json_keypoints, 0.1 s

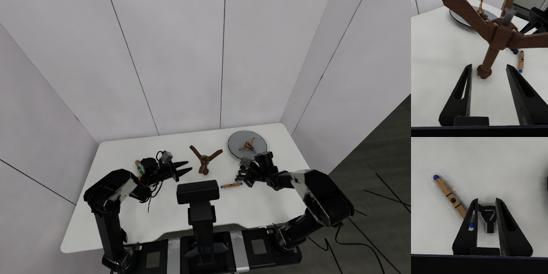R 280 -197 56, 48 58 -66, 81 -58 8, 25. L 325 51 107, 35 -92 -17, -88 -39 27, 46. Camera -122 -13 809, 66 -4 -75, -10 -99 -3
{"right": {"points": [221.9, -265.9, 134.9, 261.6, -183.6, 53.9, 298.2, -210.0, 57.6]}, "left": {"points": [282.6, 161.2, 127.3, 296.1, 38.0, 116.0, 353.8, 63.5, 98.0]}}

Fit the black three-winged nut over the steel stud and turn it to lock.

{"right": {"points": [210.6, -283.3, 143.1, 247.9, -204.5, 57.5, 284.1, -230.6, 61.0]}, "left": {"points": [287.5, 157.6, 119.1, 296.4, 34.2, 104.7, 356.3, 58.1, 89.4]}}
